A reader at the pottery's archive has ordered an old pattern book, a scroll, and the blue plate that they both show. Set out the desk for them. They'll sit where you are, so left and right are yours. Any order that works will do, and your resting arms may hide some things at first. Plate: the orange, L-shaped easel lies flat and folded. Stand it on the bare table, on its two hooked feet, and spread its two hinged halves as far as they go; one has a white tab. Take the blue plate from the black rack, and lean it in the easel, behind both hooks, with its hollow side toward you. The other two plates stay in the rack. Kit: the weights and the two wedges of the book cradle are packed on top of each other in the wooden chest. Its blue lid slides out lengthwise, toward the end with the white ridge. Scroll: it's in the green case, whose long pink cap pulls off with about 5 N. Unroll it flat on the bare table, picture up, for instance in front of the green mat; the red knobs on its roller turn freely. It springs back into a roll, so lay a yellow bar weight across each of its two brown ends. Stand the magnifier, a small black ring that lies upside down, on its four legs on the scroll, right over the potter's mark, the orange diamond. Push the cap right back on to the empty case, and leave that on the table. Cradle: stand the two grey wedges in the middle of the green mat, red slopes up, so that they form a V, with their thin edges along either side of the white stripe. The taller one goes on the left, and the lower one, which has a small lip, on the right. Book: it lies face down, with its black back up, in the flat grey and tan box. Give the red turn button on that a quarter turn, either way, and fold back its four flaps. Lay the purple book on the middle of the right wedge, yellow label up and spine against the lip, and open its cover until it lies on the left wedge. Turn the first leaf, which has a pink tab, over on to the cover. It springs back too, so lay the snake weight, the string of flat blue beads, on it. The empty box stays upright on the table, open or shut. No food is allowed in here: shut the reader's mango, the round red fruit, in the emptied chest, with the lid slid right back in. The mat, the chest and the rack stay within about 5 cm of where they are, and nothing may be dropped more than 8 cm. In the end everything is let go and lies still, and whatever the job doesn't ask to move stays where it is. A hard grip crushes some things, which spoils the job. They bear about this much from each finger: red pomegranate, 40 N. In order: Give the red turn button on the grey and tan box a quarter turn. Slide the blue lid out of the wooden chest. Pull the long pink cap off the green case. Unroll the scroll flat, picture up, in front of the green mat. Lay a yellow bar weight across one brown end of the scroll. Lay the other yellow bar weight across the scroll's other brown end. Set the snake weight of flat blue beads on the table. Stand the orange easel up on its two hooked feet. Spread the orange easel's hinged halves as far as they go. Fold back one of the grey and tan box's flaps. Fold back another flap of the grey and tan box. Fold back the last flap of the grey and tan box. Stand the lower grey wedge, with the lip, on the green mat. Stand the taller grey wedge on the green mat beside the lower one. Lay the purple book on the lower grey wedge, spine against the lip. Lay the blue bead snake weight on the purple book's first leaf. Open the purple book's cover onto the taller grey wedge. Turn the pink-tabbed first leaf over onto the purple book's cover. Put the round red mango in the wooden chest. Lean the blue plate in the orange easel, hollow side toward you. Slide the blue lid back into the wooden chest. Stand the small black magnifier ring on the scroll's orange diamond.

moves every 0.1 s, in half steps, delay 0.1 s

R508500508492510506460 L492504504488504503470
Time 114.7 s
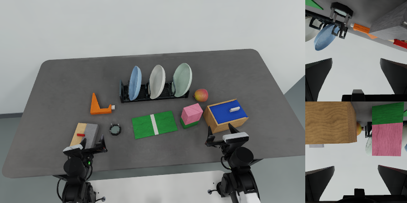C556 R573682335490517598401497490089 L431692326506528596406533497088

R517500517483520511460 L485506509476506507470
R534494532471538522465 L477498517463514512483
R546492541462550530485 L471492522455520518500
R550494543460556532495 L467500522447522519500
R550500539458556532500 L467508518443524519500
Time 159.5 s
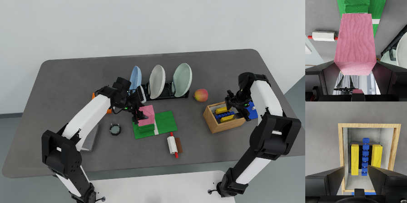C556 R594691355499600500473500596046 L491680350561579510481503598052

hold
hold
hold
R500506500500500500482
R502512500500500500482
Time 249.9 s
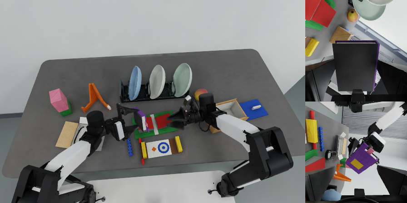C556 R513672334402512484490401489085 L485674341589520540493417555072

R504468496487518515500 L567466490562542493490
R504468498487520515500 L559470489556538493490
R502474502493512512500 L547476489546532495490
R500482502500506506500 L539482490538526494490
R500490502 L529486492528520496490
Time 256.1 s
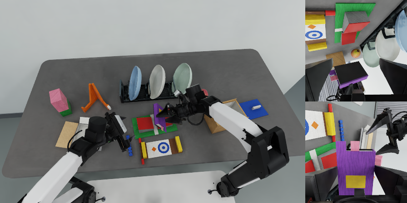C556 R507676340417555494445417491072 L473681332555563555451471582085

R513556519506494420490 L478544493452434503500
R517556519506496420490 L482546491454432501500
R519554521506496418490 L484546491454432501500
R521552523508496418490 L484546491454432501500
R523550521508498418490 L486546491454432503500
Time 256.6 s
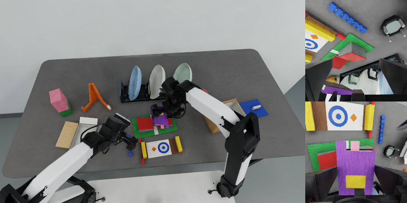C556 R507687347465594498408465481072 L469693328525586544415497553085

R525546519508498418490 L487544489454432503500
R527546519509500416490 L487546487456432504500
R529546514505502436490 L487546485456432504500
R534546508502504456490 L489546485454434503500
R532540508501504476490 L493536490462446502500
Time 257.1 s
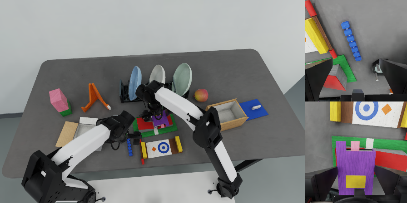C556 R508699352517598505405518475072 L467705325504599515400503503085

R526538505501504488490 L495526490472458502500
R518532503500504494490 L498512494486476501500
R514522503 L498504498496490502500
R512510501
R510502501
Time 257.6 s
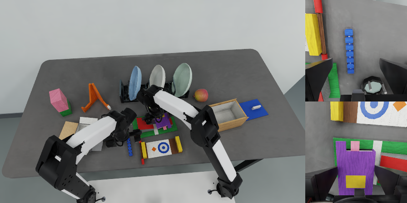C556 R511707353523597505406523476072 L466709324500600499402500479085

R510498501 L500498504
R510498501500502494490 L500498504
R512498501500502494490
R512498499500502494490
R510500497
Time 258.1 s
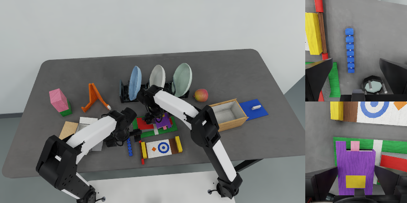C556 R511706354523597506406523477072 L466709324500600499402500479085

R506500498
hold
hold
hold
hold
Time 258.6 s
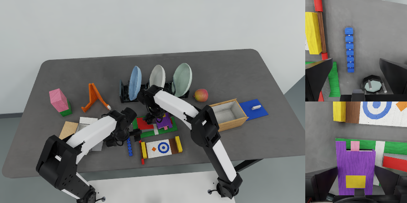C556 R512706353525597505406525477072 L466709324500600500402500479085

R500506500498500500490 L502502500500500500460
R502510500496500498490 L504506500500500500460
R504516500 L508510498500498500469
R504518498494500500490 L514514499500498498488
R502518500 L514516499
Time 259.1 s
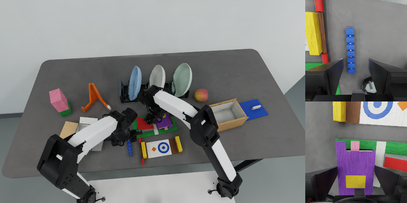C556 R513708354526596504406526478072 L467710324500600500402500478042

R500518500 L514518497
R498516498 L510522497
R498514498 L506524496
R494510498 L504524496
R492508498 L504524498
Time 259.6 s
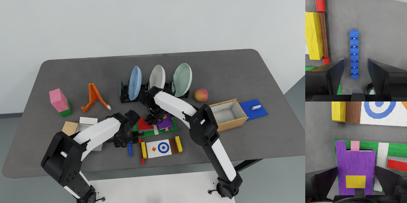C556 R513711354527596503406527478072 L468714324500600500403500478041

R492506498 L502520498
R490504497 L502516498
R492504496 L502510496
R494504496 L502506496
R496504496 L502504496
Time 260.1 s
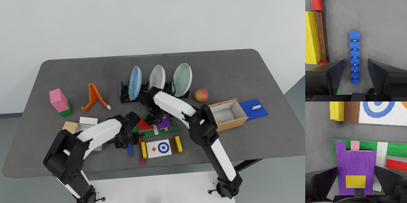C556 R513711354526596503406526477072 L469718324500600500403500478041

R496504496 L502504496
R496504498 L502504496
R496502498 L500504496
L500502496
hold
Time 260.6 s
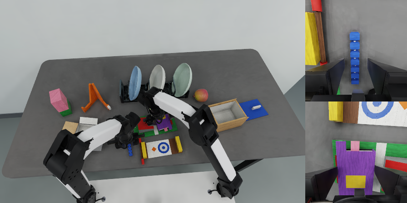C556 R512711353526597502406526477072 L469718324500600500403500478041

hold
hold
hold
R500500500500500500514 L500500500500500500465
R500500500500500500508 L500500500500500500465
R500500500500500500505 L500500500500500500480
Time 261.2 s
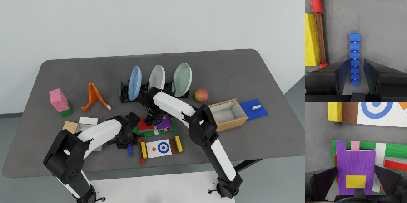C556 R512711353526597502406525477078 L469718324500600499403500478021

L500500502500500500491
L500500500500500500491
L500500500500500500491
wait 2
R498488500
R494478498
R496462496502496502500
R500454492502494504500
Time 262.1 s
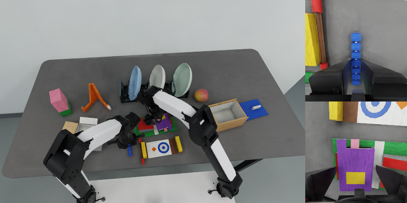C556 R511709354525597503406525477080 L469718324500600499403500478016

R521454491513476521500
R541462490522460533500
R542466502530452544500
R536470508531450548500
R534468506531448548500
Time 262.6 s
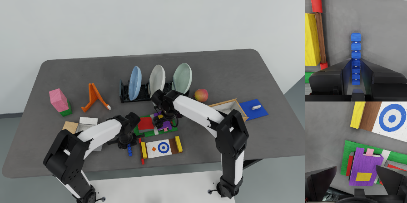C556 R521701349503598518411510457080 L469718324500600499403500478016

R534464504534446546500
R530468502534446546500
R526474497534444546500
R513490489534444546500
R505504484536444546500
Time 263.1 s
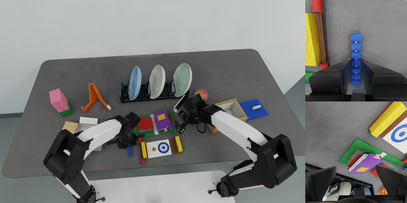C556 R532697347460586531432495426080 L469718324500600499403500478016

R495518478535444548500
R491524475537444548500
R487516479534454540500
R489506485528462532500
R490494495519478521500
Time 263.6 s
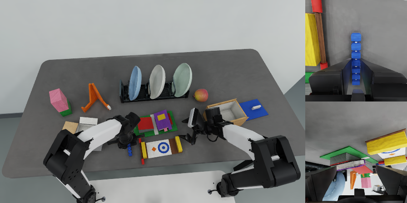C556 R533706341425562524466495406080 L469718324500600499403500478016

R494490500511490511500
R494486502508496506500
R496490500504496504500
R496490500504498504500
R496490500
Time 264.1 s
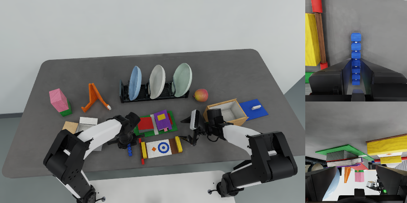C556 R533706341421557522472498404080 L469718324500600499403500478016

R498492500
R498496500
hold
hold
hold
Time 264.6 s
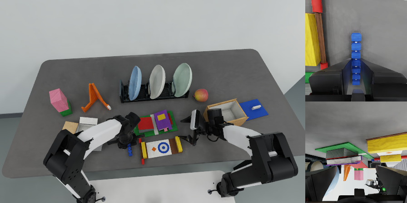C556 R532705341420555523473500404080 L469718324500600499403500478016

hold
R498502500500500500460
R496504500500500500460
R492508502500500500460
R492514502498500500460
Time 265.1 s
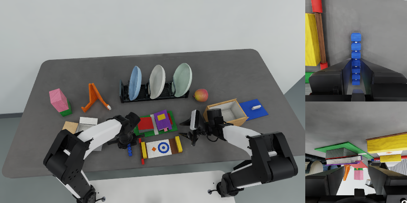C556 R532705341419555523473500404040 L469718324500600499403500478016

R492514504498500498466
R492514504500500498484
R490514505
R492514508
R492514506
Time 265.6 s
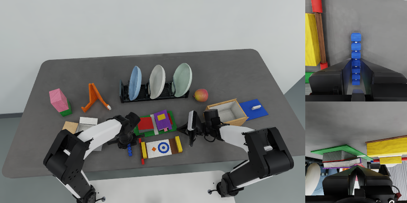C556 R529708341419555521474499403000 L469718324500600499403500478016

R492514506
R483518509
R475522513
R467518514
R465514516
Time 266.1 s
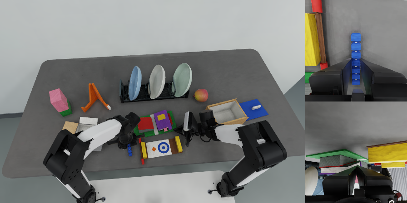C556 R525711342419555521474499403000 L469718324500600499403500478016

R475486513
R488460507
R484448501
R478456495
R468464490
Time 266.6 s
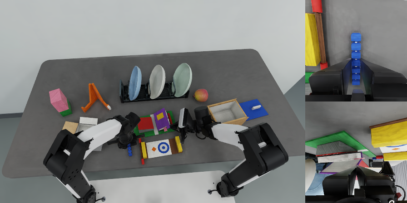C556 R519704343419554522474500403000 L469718324500600499403500478016

R462468492
R456476492
R452482491
R450494493
R446500495
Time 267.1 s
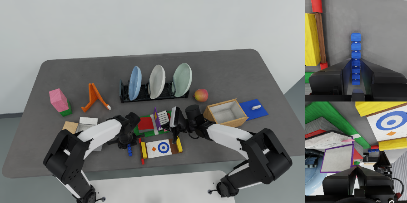C556 R508698340419555521475499403000 L469718324500600499403500478016

R448512495
R450518495
R458524500
R464526502
R474526505504506500500
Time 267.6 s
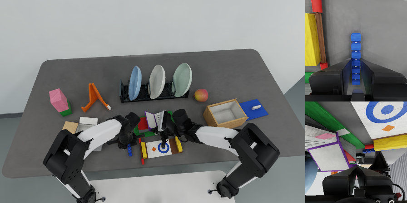C556 R496702337419556520475499403000 L469718324500600499403500478016

R480524505504504500500
R486520505
R490518503
R496510506
R500504506
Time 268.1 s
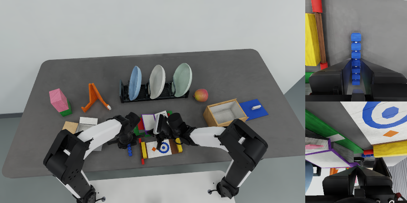C556 R492707336419555521475499403000 L469718324500600499403500478016

R500502506
R502504506
R502504506
R502502506
hold
hold
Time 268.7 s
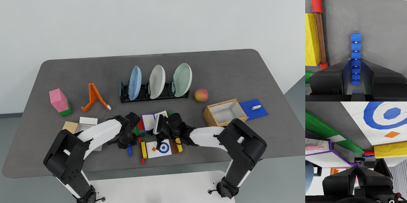C556 R492707337420555522474500403000 L469718324500600499403500478016

hold
hold
R500490500
R500478498
R530474506498502500500
R557480513
